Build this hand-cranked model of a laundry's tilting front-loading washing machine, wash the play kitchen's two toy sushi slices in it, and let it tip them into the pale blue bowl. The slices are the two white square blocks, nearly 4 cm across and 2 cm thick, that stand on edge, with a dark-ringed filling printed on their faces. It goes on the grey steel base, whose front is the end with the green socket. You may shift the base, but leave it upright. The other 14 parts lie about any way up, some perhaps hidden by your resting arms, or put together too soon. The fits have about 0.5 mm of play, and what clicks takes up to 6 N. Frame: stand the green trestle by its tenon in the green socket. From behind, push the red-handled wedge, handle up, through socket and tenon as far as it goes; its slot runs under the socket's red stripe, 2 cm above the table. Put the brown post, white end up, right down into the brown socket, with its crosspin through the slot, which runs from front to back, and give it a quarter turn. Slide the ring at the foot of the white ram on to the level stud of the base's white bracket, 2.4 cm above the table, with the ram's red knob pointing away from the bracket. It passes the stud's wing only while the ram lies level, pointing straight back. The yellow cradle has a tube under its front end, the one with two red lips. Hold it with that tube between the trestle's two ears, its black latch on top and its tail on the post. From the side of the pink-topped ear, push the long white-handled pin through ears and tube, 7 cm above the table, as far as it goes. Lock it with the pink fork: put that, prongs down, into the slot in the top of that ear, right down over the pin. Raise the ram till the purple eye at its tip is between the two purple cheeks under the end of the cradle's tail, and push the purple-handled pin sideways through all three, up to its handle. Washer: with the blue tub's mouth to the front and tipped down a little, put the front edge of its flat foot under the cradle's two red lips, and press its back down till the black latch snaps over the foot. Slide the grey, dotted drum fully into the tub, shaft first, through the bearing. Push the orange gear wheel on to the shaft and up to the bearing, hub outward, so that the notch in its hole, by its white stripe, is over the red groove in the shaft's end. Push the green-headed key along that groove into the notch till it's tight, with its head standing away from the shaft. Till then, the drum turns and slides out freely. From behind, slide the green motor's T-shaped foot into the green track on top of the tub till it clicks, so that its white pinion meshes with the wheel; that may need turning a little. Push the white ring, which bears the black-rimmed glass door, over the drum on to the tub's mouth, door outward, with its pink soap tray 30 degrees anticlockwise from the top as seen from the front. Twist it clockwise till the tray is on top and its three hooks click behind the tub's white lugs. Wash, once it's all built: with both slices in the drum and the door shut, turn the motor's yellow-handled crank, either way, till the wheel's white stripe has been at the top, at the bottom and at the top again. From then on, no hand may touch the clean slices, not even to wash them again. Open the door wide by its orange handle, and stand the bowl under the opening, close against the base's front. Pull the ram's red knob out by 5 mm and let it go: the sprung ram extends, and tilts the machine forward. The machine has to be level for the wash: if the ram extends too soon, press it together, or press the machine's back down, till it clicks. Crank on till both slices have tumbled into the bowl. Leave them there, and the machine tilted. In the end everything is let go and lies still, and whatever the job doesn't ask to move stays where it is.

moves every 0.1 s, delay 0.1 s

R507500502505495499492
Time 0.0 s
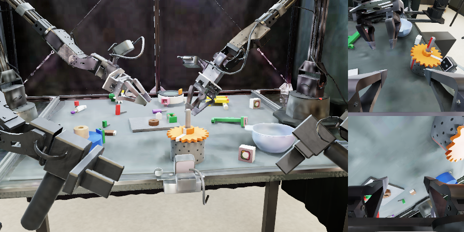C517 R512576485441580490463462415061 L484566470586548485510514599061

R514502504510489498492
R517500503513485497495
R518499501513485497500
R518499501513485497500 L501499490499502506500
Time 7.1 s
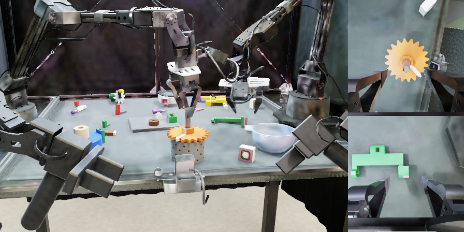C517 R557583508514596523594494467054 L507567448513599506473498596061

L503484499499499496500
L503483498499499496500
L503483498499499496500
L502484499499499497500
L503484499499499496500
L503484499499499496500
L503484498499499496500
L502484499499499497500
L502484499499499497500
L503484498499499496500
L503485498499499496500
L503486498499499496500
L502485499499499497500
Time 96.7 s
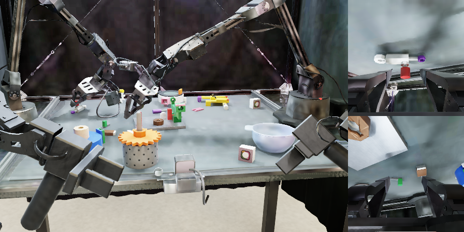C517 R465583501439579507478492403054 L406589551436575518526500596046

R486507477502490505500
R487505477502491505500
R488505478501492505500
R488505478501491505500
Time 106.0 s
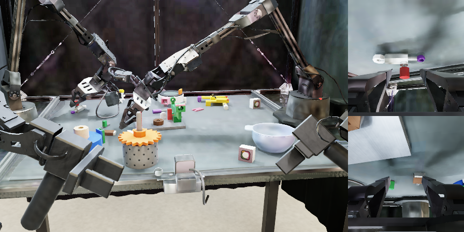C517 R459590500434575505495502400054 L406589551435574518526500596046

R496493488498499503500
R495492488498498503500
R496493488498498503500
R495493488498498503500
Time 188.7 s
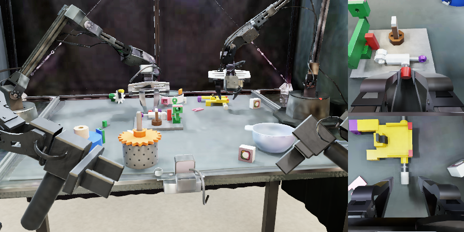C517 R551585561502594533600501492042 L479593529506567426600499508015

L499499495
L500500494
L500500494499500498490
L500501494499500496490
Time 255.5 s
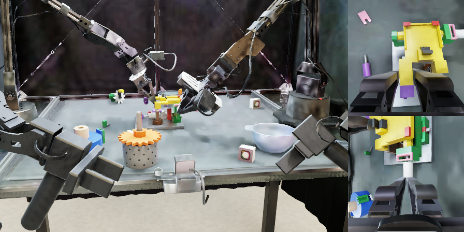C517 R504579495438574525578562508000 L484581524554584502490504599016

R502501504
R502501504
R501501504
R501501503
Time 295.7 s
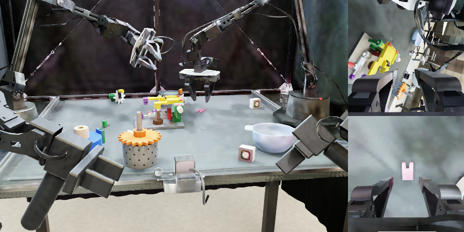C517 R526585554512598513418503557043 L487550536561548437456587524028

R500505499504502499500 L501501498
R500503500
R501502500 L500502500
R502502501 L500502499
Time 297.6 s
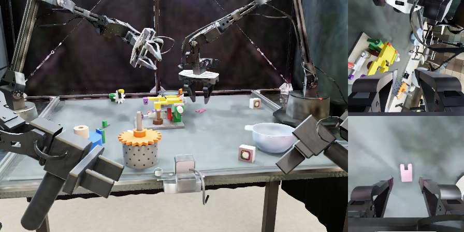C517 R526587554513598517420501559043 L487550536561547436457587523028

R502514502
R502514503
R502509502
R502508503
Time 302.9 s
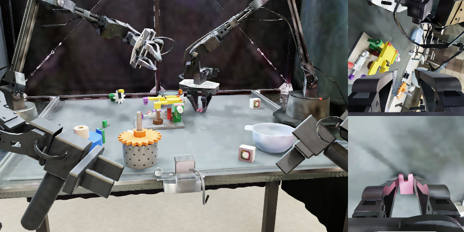C517 R526595554513598517419500558023 L487550536561547436457587523028

R498486505
R499491505500501501490
R499495504
R499496504
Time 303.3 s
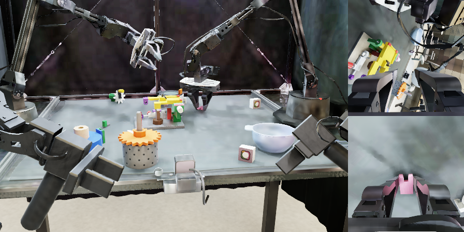C517 R527593554513598517419501558023 L487550536561547436457587523028

R498495505
R499495504
R499495505
R499495504
R499495504
R499495505
R499495505
R499496504
R498495504
R499495504
R498496504
R498496503
R498495503
R497482503500499502490
R497470503501498502490
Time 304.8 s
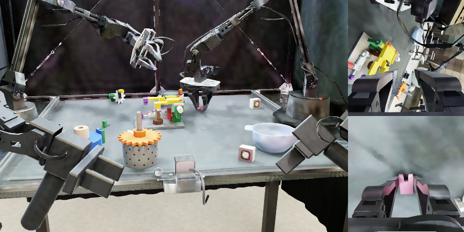C517 R527593554513598517419501558023 L487550536561547436457587523028

R504470501503492503490
R511477499505487503490
R515484496506483503490
R515488494506481503490
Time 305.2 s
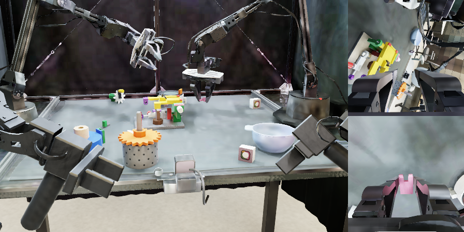C517 R529585555509597522414497550023 L487550536561547436457587523028

R513489492506481503490
R512490493507481502490
R511490493507480502490
R510491492507480502490
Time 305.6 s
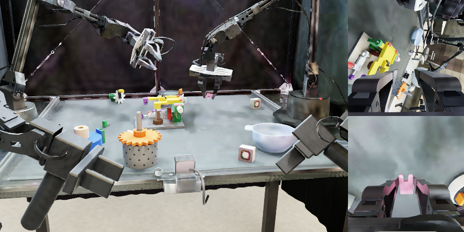C517 R534581553500595530405491529023 L487550536561547436457587523028

R509491492507480503490
R508491492507481503490
R505491492507481502490 L511503505499500501500
R504492491507481502490 L522505509
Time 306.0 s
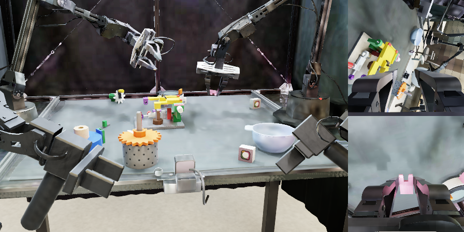C517 R537578551489593536401486506023 L487550537561547436457587523028

R502492490507480502490 L534505513498500502500
R500492490507481502490 L540505512
R500495493504487501490 L529502506
R498495492504487501490 L528501506
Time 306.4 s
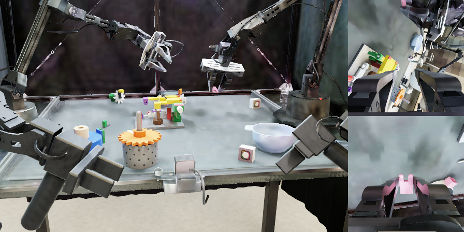C517 R538574548478589540403483484023 L497553542561547436455587520028

R498495492506484501490 L531501509
R495493489507482502490 L534502511
R494493489507482502490 L535502508502502498500
R493493488507483502490 L532501507503502498500
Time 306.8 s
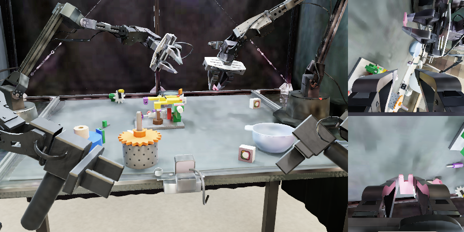C517 R537572545468586541408482466023 L506555547561547435454587520028

R493494489507484502490 L529500505503501498500
R492495489507484501490 L525501499
R492495490506485501490 L521502493
R494497492504490501490 L515500492
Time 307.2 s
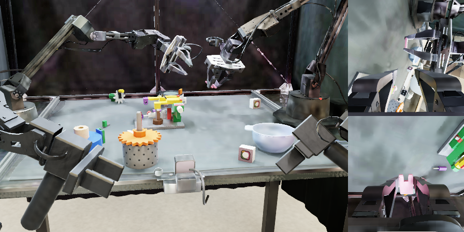C517 R534569542458581540416482449023 L515557549561547436456587521028

R494498493504491501490 L512499491
R494499493504491500490 L510500491
R494498493504491500490 L509500490
R496499495503493500490 L506499491
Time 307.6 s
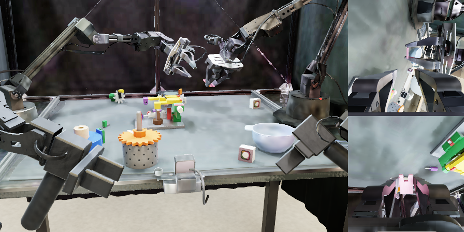C517 R532567540453579539422483440023 L518559547561547436456587522028

R496500495503493500490 L506500491
R495499494503492500490 L507499491
R496500495502494500490 L506499492
R496500496502495500490 L506499491
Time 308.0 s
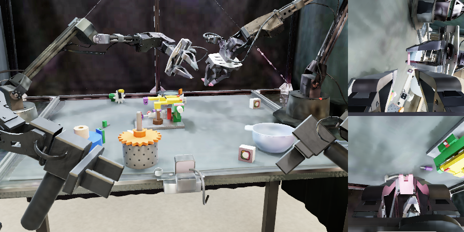C517 R531566539449577538427484434023 L519560546561547436456587522028

R496501496502495500490 L505499493
R497501496502496499490 L504498493
R498501497501497499490 L504497494
R499502498 L503496495
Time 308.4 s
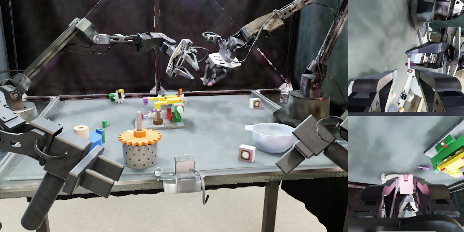C517 R530565538447576538429485431023 L520560545561547436456587522028

R499502498 L503496495
R499502498 L504495495
R499502498 L503495496
R499502498 L503496496
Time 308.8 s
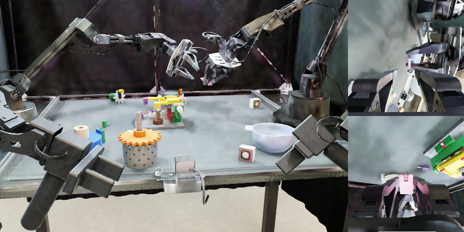C517 R530565538447576537430485430023 L520560545561547436456587522028

R499502499 L503496496
R499503499 L503495497
R499502499 L503495497
R499502499 L502495497
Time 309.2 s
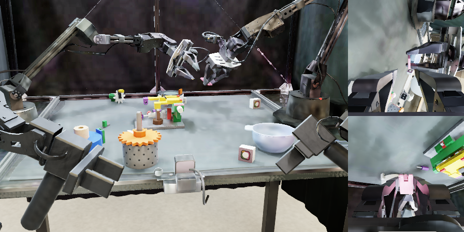C517 R530565538447576537430485430023 L520560545561547436456587522028

R499502499 L503495497
R499502499 L503495497
R499502499 L503495497
R499502499 L503495497
L502496497
L502497498
L501497498
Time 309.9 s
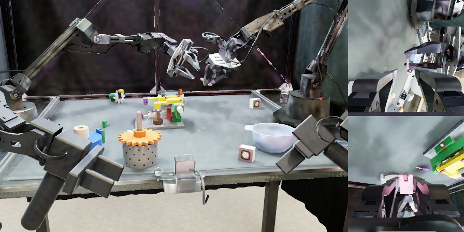C517 R530566538447576537430486430023 L521560544561547436456587522028

L501497499
L500497500
L500497500
L500498500
L501498499
L501497500
L501497500
L500498500
L500498500
hold
L503504497
L506509493499500500500
L509511490
L509511489
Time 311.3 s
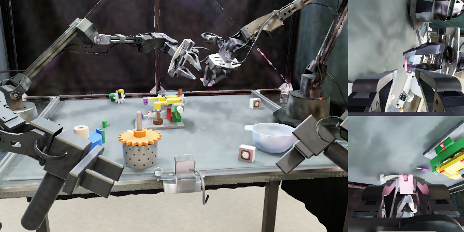C517 R530566538447576537430486430023 L522560543561547436456587522028

L508511489
L507509491
L505507493
L504507495
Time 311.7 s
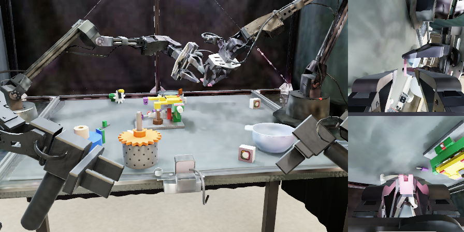C517 R530566538447576537430486430023 L525562540561547436456587522028

L504506495500500500500
L504505495
L504503495501500499500
L503504496
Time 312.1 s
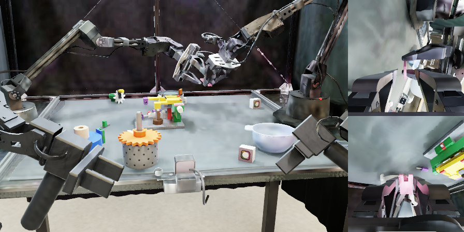C517 R530566538447577537430486430023 L527563538561547436457587522028

L502506496
L500504498
L500502498
hold
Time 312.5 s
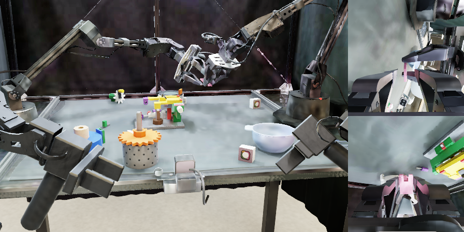C517 R530566538447577537430486430023 L528564538561547437457587523028

hold
hold
hold
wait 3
L499498500
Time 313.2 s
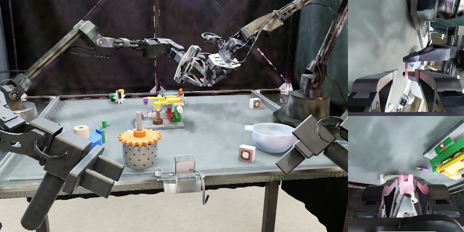C517 R530566538447577537430486430023 L528565537561547436457587523028

L500498500
L500497500
L500497500
L500496500
L500497500
L500496500
L500496500
L500496500
L500496500
L500497500
L500496500
L500497500
L500496500
L500496500
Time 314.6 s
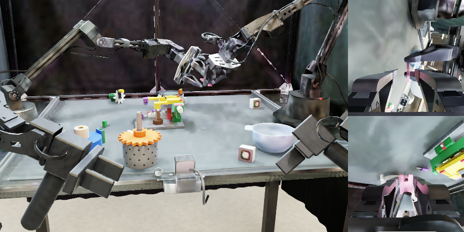C517 R530566538447577537430486430023 L527566537561547436456587522028

L500495500
L500496500
L500495500
L500495500
L500496500
L500496500
L500496500
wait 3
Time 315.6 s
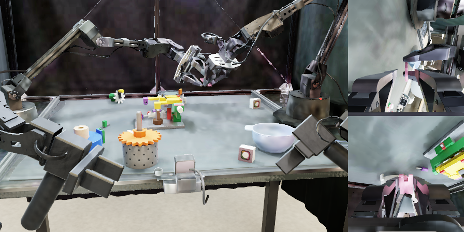C517 R530566538447577537430486430023 L527565537561547436457587523028

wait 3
L500500501499500500472
L500499500500500500472
L500499501500500500486
hold
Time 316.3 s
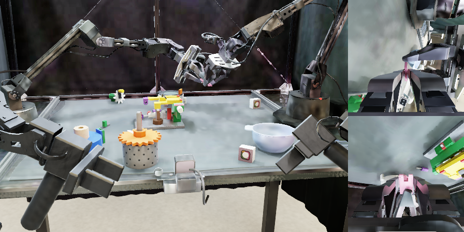C517 R530566538447577537430486430023 L527565537561547436457587522003

hold
hold
hold
hold
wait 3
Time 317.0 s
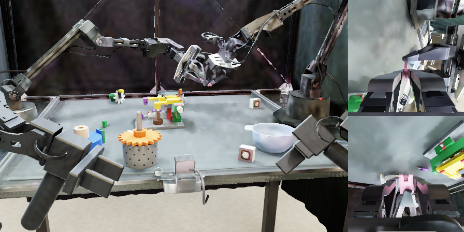C517 R530566538447576537430486430023 L527565537561547436457587523003

hold
R500500500500500500519
R500500500500500500519
R500500500500500500516
L500504500
L500504500
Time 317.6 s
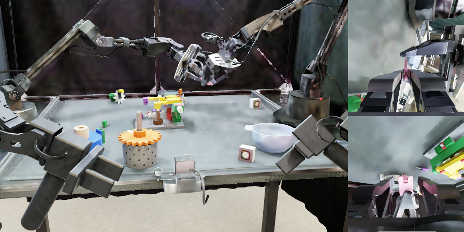C517 R529566538447576537430486430040 L528564537561546436457588523003

L500504500
L499504500
L499503500
L500504500
L500504500
L500505500
L499505500
L499505500
L499505500
L499505500
L499505500
L499505500
L499505500
L499505499
L499504500
L499505500
R505491496 L487501500503502503498
R509482492 L476497500507505505498
R514477491500498500500 L465488500511508506498
R516478493499496499500 L460482501514509506498
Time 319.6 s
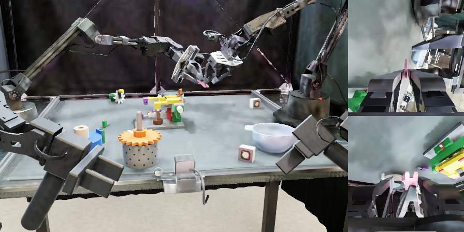C517 R532563536448577537431487429041 L523565536556552436455584528003

R512485497499497499500 L470485504511506505498
R513490501498495497500 L470488503511506505498
R517492504499492495500 L467489500513508506498
R519493507498492494500 L465487498516509506498
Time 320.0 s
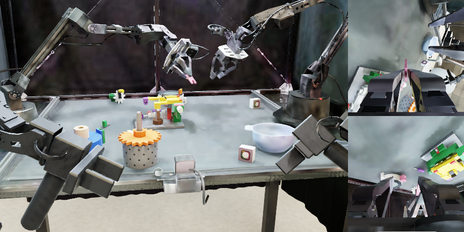C517 R537558534448579532437489423041 L512561536546564439452576544003

R518495507497492494500 L467487495517510506498
R516498507497493494500 L472490491517510506498
R513498506497494495500 L475492487516511506498
R510498505498495496500 L481495483516511506498
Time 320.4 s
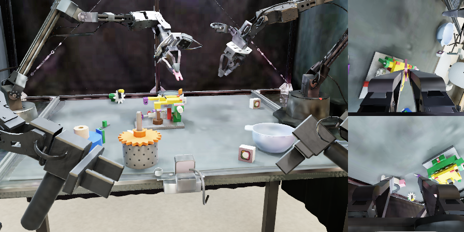C517 R543557536451584524446492416041 L502557535535578448453562563003

R508497504498496498500 L484496481517511506498
R505497503498497499500 L489497480517511506498
R504497503498498499500 L492499477517512507498
R502498502 L497500476517511506498
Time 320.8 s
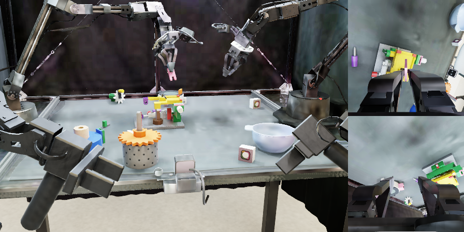C517 R546557537453586519451493413041 L497556528522589461459545579003

R501498502 L501500475517511506498
R499498502 L505505473517510506498
R499498502 L508509471517510507498
R499498502 L511506473516509506498
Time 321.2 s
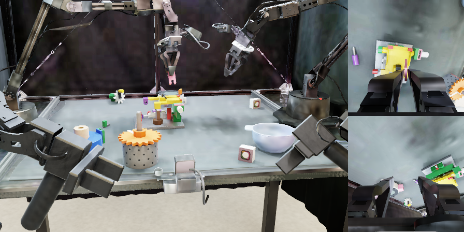C517 R547557537453587518452492413041 L498557519510597476469526591003

R499499502 L512506475515509505498
R499499503 L511509479513507505498
R499499502 L511509481512506505498
R499498502 L509513486510504504498
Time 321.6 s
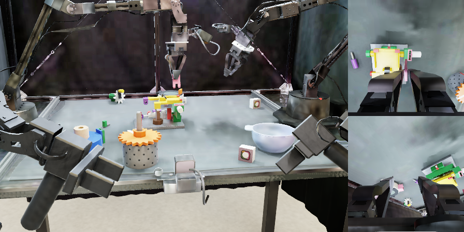C517 R547557537453587518452492413041 L501558509503600492479509597003

R499499502 L508514489508503503498
R489502510500498494500 L504518495506501502498
R480506517499495489500 L502520500504500502498
R473508524498494485500 L499518503
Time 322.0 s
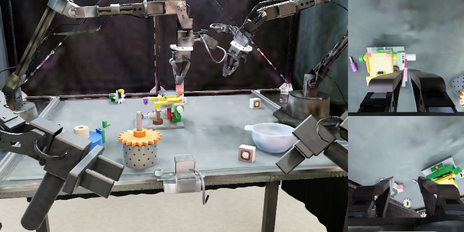C517 R545557538457588517454495411041 L504561504501600499484501599003

R470507526498493484500 L498516504
R467506526498492484500 L498516503
R466505525497491485500 L498516503
R476502518498494490500 L498514503
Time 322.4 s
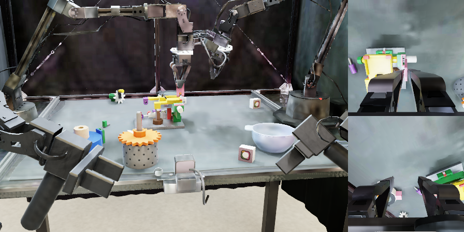C517 R534561546474596511464501407041 L504564504501600500484500599003

R476502516497494492500 L498511503
R470503517497491492500 L499507503501499501498
R473503516497493493500 L499506503
R471503514497492494500 L499506503
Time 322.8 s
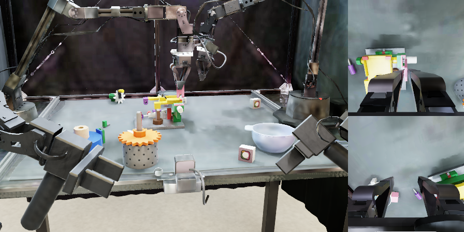C517 R525564551486599506475502403041 L504565504501600500484500599003

R467502513496490493500 L499507503
R471501511496491495500 L499507503
R469501509496491496500 L499506503
R464501507495489497500 L499506503
